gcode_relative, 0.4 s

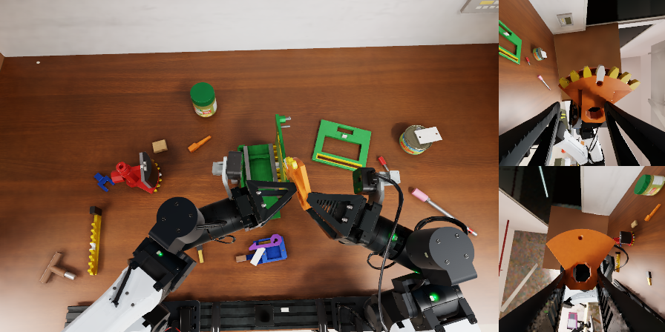R 190 -69 299, 46 89 7, 11 2 -99, 40. L 211 -33 283, 33 -94 3, -10 -1 99, 59. Camera 67 31 785, 36 0 -93, -2 -100 -1

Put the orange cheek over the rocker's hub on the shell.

T1 G91 G1 X0.0 Y-0.1 Z0.3 A0.0 B0.0 C0.0 S0.0
T2 G91 G1 X-0.7 Y-0.1 Z-0.9 A0.0 B0.0 C-0.1 S58.2
